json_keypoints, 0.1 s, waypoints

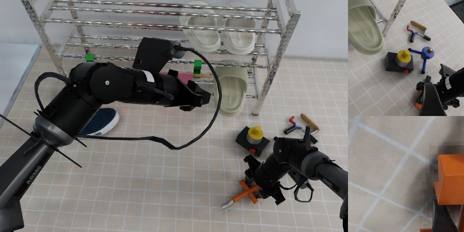R 303 -196 11, -7 15 -99, -83 -55 -2, 37. L 363 -7 348, 41 -70 -58, -60 -69 41, 37. Camera 10 11 764, 58 5 -81, 8 -100 0
{"right": {"points": [311.2, -214.7, 129.7, 326.2, -180.7, 12.1, 278.8, -212.1, 10.7]}, "left": {"points": [313.4, 77.6, 416.9, 345.6, -26.6, 359.3, 380.2, 12.7, 336.1]}}

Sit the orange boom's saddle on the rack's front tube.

{"right": {"points": [311.2, -213.8, 129.9, 311.1, -190.0, 11.8, 294.5, -201.1, 11.3]}, "left": {"points": [313.6, 78.2, 417.1, 345.3, -26.6, 360.0, 380.3, 12.9, 336.3]}}
